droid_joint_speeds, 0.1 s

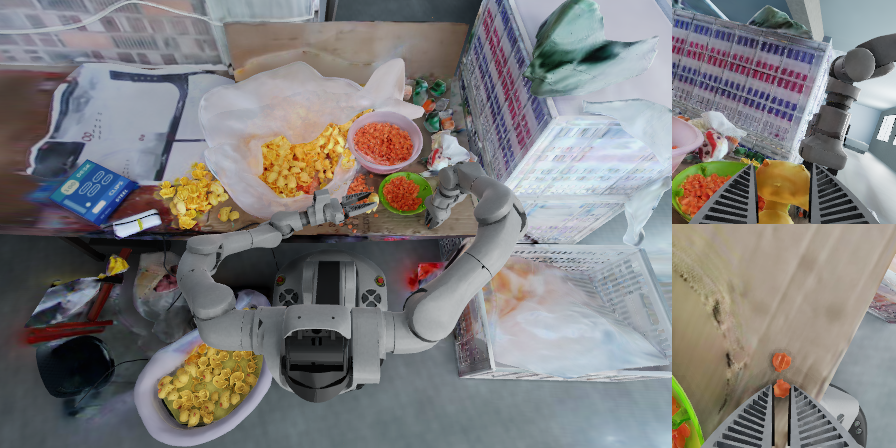R joints 29 -46 -158 -74 -156 -18 -49, 511 -400 15, -2 3 -100, -90 -44 1, 14. L joints 28 38 103 -80 -87 -29 -32, 538 -154 158, 30 -95 4, -90 -27 33, 51. Camera -143 -42 1268, 46 1 -89, 2 -100 0

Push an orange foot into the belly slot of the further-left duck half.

[0.05, -0.02, -0.03, -0.05, -0.01, 0.00, -0.01, 0.92, 0.00, 0.00, 0.00, 0.00, 0.00, 0.00, 0.00, 0.66]
